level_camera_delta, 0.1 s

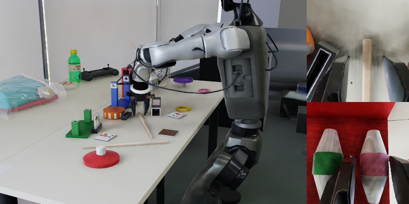R -93 336 1472, -65 65 40, -52 1 -86, 31. L -48 387 1221, -5 97 26, 98 0 20, 32. Camera 400, 0 27 96, 100 0 0

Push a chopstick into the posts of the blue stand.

R500500500500500500499 L502502499499500499495
